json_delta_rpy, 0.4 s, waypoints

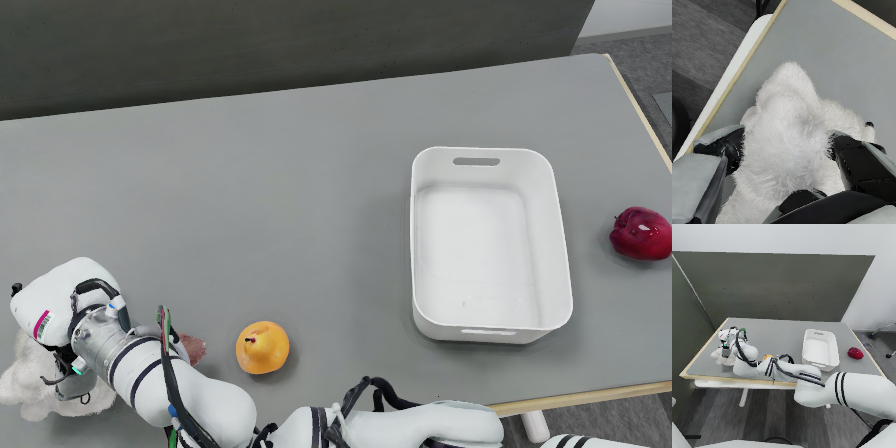R 443 458 129, 4 41 -91, 98 18 13, 53, tips 23 33 153, 22 112 164, 0 67 89, -19 65 80, -38 66 76. Camera 136 247 765, 44 -22 -87, -45 -89 0

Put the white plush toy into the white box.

{"arm": {"position": {"x": -4.6, "y": -20.1, "z": 80.0}, "rotation": {"roll": 4.3, "pitch": 1.0, "yaw": 2.1}, "grip": 0.09, "thumb": {"thumb_x": 0.0, "thumb_y": -0.1, "thumb_z": 0.0}, "index": {"index_x": 0.0, "index_y": 0.2, "index_z": 0.0}}}
